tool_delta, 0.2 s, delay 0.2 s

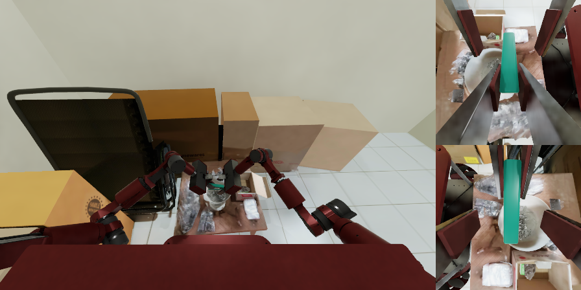R 14 725 415, -53 85 -1, -2 0 100, 77. L -31 721 415, 57 82 1, 2 0 -100, 17. Base. Camera 949, 0 70 71, 100 0 0

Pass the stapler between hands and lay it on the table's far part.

R493501489499500501501 L489498490501500499485 B500500500
